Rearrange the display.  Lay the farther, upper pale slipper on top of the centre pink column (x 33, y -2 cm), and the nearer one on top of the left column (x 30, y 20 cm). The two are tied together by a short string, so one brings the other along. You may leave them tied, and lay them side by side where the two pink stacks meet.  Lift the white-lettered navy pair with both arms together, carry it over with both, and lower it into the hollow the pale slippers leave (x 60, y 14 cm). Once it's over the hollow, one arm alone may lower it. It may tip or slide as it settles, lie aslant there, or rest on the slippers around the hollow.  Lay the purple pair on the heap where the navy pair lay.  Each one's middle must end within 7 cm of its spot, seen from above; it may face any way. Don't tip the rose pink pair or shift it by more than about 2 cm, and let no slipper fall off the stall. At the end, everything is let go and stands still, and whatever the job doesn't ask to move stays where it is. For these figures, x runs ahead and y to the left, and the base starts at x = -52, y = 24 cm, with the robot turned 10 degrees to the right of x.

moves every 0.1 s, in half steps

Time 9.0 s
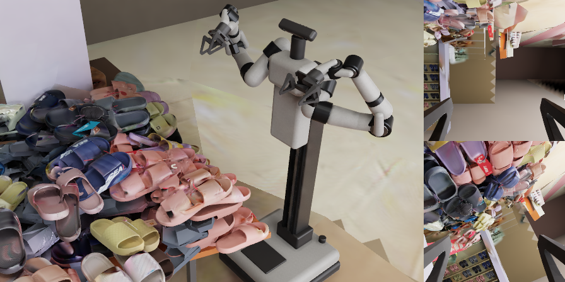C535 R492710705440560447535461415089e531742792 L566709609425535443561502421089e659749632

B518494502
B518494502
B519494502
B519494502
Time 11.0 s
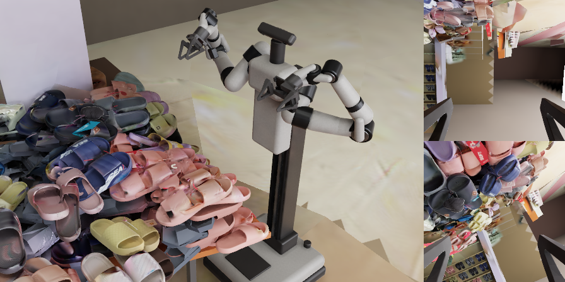C535 R471710692441560446537461416089e508742781 L546709599426535442563502422089e638749623

B519495502
B518494502
B518494502
B518494502
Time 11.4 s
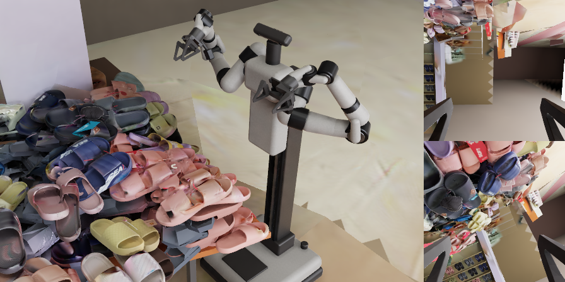C535 R466710690441560446537461416089e503742778 L542709596427535442563502422089e634749621

B518494502
B519495502
B519495502
B519495502
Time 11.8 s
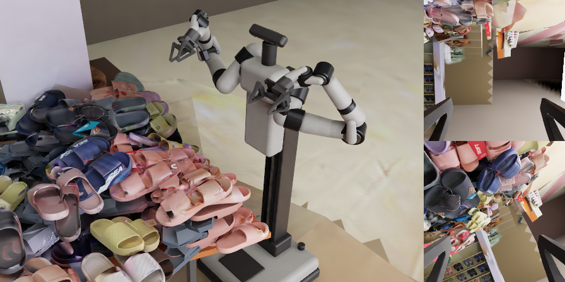C535 R462710687442560446538461416089e498742776 L538709594427535441563502423089e630749619

B518494502
B518494502
B518494502
B518494502
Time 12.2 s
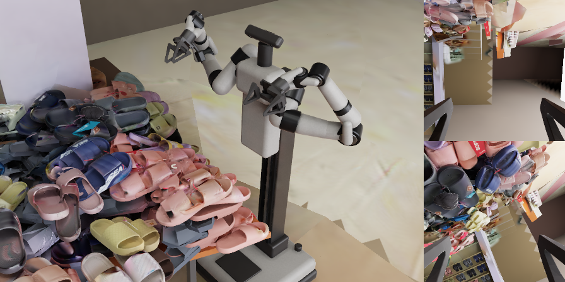C535 R458710685442560446538461416089e494742773 L534709592427535441564502423089e626749617

B518495502
B518495502
B518495502
B518494502
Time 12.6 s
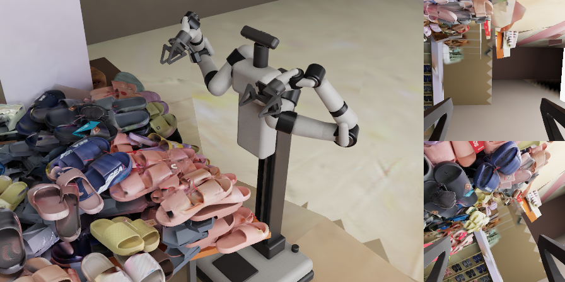C535 R453710682442560445538461416089e489742771 L530709590427535441564502423089e622749615

B519494502
B519494502
B519494502
B518495502
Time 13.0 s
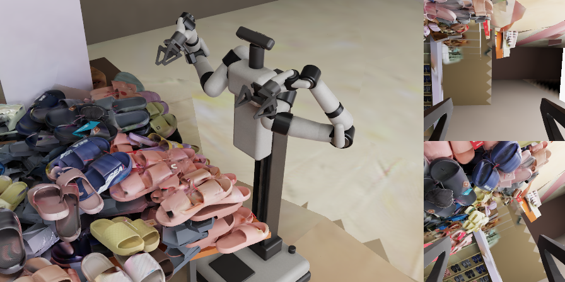C535 R449710680442560445539461416089e484742768 L526709587428535440564502423089e618749614

B518495501
B518495501
B518494502
B518494502
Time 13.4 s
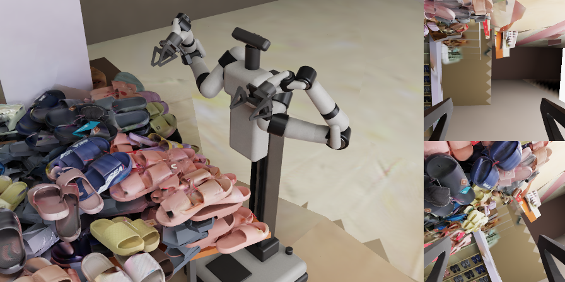C535 R445710677442560445539461417089e480742766 L522709585428535440564502424089e614749612

B518494502
B518494502
B519495502
B519495502
